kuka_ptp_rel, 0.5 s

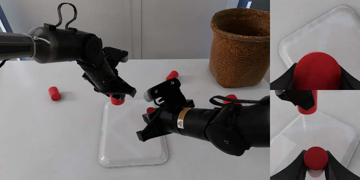R joints 38 93 -36 -12 -18 10, 327 -49 107, 63 52 -57, 63 -78 -1, 23. L joints -32 114 -86 -3 42 -5, 416 52 101, 36 -19 -91, -47 -88 0, 44. Camera -3 -26 472, 77 4 -64, 3 -100 -2

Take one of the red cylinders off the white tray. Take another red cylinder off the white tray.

R: PTP_REL {A1 0.34, A2 0.51, A3 -0.24, A4 0.70, A5 -0.16, A6 -0.51}
R: GRIP(0.0)
L: PTP_REL {A1 -0.19, A2 0.56, A3 -0.73, A4 0.09, A5 0.31, A6 -0.22}
L: GRIP(0.0)
